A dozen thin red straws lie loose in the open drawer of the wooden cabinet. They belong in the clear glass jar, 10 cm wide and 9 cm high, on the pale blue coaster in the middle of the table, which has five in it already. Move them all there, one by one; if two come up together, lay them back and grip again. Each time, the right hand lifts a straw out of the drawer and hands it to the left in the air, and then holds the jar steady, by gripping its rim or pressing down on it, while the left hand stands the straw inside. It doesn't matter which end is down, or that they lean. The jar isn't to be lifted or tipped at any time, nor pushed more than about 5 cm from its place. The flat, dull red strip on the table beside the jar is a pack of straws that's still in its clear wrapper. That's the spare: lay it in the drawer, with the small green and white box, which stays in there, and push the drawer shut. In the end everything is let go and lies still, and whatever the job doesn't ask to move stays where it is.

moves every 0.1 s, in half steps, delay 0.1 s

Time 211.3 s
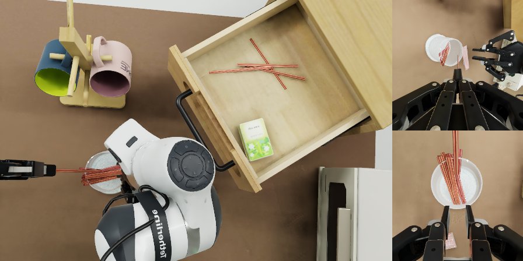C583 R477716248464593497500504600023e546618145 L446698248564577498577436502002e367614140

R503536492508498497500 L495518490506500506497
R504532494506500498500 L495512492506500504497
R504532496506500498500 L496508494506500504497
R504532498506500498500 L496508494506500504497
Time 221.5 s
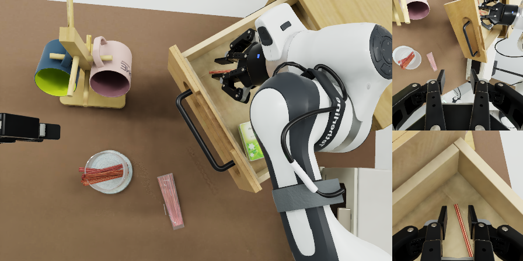C583 R525693299450586513520497598029e562637169 L457648262572569500569428501045e368618150

R504510506
R504508506
R504508506
R502506504
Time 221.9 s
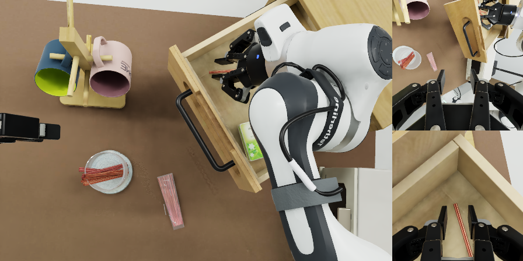C583 R525694299451586513520497598029e561638169 L457648262572569500569428501045e368618150

R500504504
hold
hold
hold
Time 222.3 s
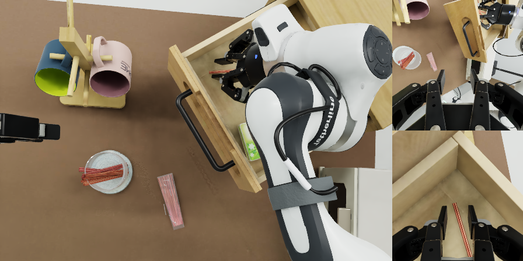C583 R525695299452587513520496598029e561638169 L457647262572569500569428500045e368618150

hold
hold
hold
hold
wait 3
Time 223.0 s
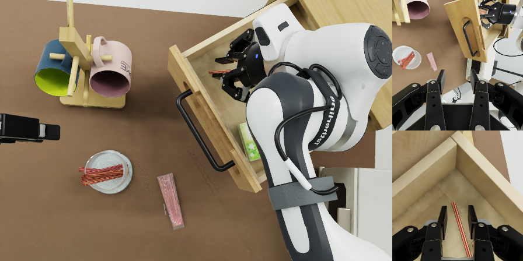C583 R526694299452587513520496598029e561638169 L457648261572569500569428501045e368618150

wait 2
R498508498
R498516498
R498524498
R500528498
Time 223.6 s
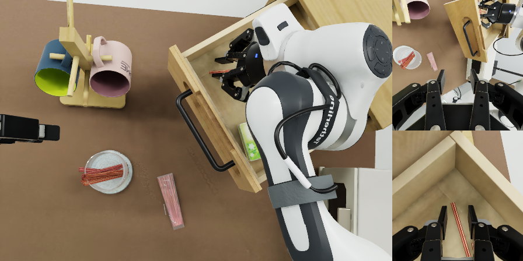C583 R526695300452587513520496598029e561638170 L457648261572569500569428500045e368618150

R500522498502500500471
R500514496502500500471
R500508494502500500471
R499506492500500500488
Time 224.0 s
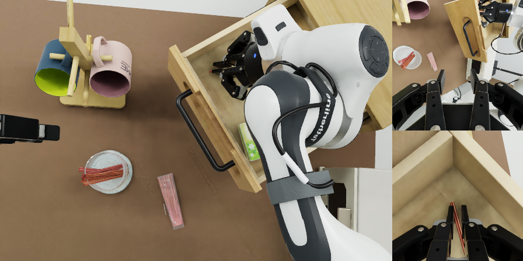C583 R526698300451586513520496598007e561639171 L457648261572569500569428500045e368618150

R499506492
R499506492
R499506492
R499506490
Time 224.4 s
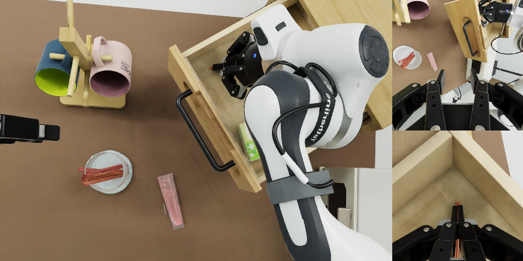C583 R526698300451586513520496598003e561639171 L457648261572569500569428500045e368618150

R499506490
R499506490
R499506490
R501476486
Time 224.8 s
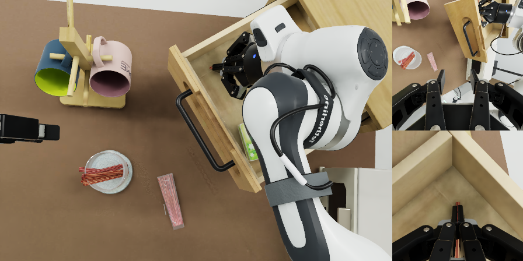C583 R526698300452587514520495598003e561638170 L457648262572569500569428500045e368618150

R501446482
R504420472494506498497
R505396461488512497497
R507394459484516497497
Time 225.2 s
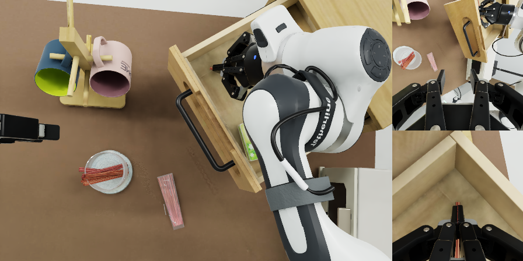C583 R525694299452587514521495598003e561637168 L457648262572569500569428500045e368618150

R510394455482522495497
R514398455479526494497
R516400453477530492497
R513424465481524493497
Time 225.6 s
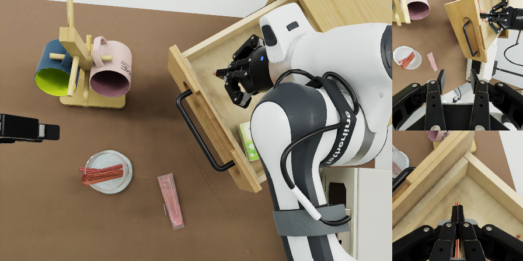C583 R526680292454588512530502595003e560632164 L457648262572569500569428500045e368618150

R501426462481524491497
R493426456481528491497
R484418449479530490497
R467422442479532488497
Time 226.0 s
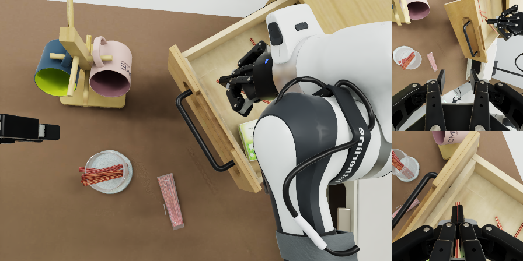C583 R524670286458590510542510590003e557629161 L457648262572569500569428500045e368618150

R453430442479534488497
R443440442479534488497
R460458457467570495497
R484472473456604500497
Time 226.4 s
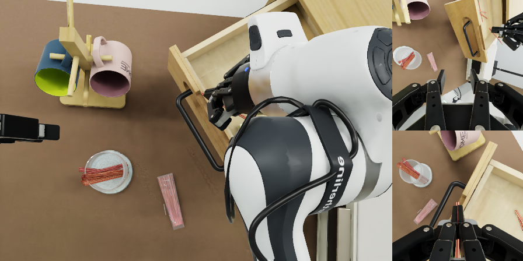C583 R516663279463593508555515582003e554626158 L457648262572569500569428500045e368618150

R505482488446632504497
R513488493444640506497
R510484497458606505497
R502480496456608507497
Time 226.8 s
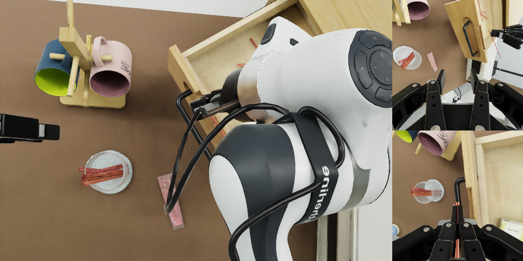C583 R516662277466594507590530532003e552625156 L457648262572569500569428500045e368618150

R496478494453620510497
R494478496447638512497
R492480499445646512497
R492480497445644512497
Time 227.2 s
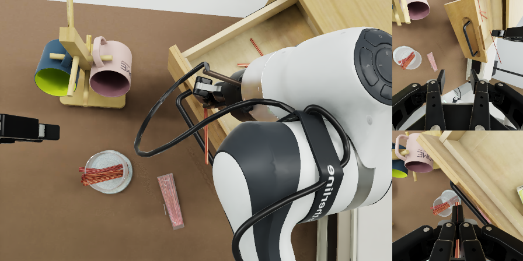C583 R517662277466594508588534468003e551625157 L457648262572569500569428500045e368618150

R492480495457608509497
R492480495457608509497
R464482481464584505497
R437482467470566498497
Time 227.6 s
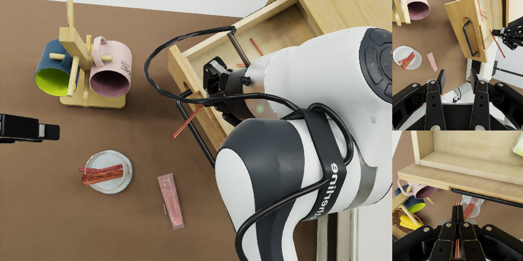C583 R517662277466594508552526418003e550625157 L457648262572569500569428500045e368618150

R412482455473548494497
R430482457479532494497
R438494457483528491497
R442504456483530489497
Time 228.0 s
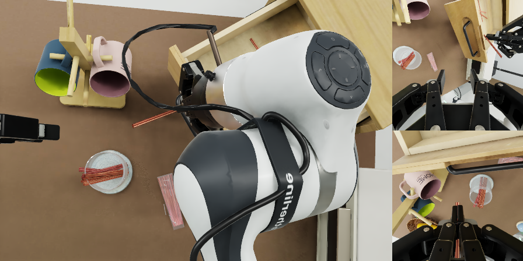C583 R505662274468595506531516406003e547625156 L457648262572569500569428500045e368618150

R436514451481534487497
R451508460485526489497
R451516464487526489497 L512508501
R455520467489528489497 L518516501
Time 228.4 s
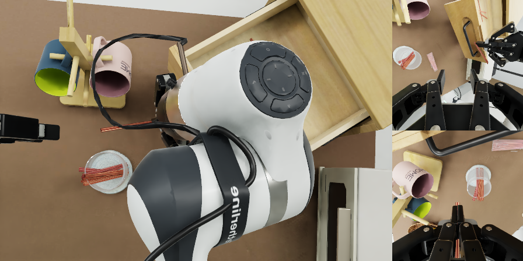C583 R495665268472596501519507402003e543624154 L457648262572569501569428500045e368618150

R457524469491528489497 L524520500
R466516477493524491497 L520518500
R472514480495520492497 L522522502
R479510484495520492497 L524522504
